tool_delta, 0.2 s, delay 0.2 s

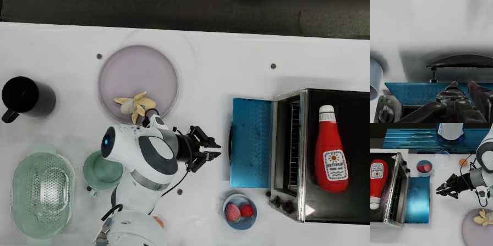R 136 954 -33, 70 72 -5, 7 0 100, 11. Camera 1054, 4 100 5, 100 -4 0

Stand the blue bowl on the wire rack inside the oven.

R486387518505483507513
